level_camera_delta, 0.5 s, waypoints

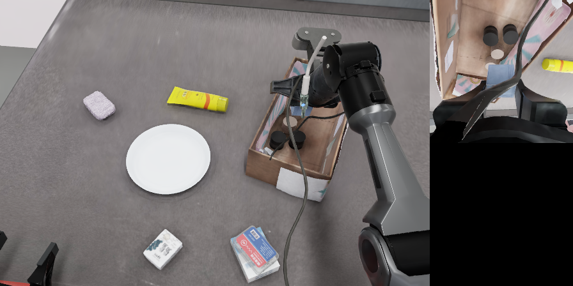R 179 535 499, -4 86 51, -100 -7 3, 37. L -312 579 220, 20 8 98, -98 -6 20, 86. Camera 704, 0 81 59, 100 0 0

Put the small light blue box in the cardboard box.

R545552540500539498495 L500500500500500500500
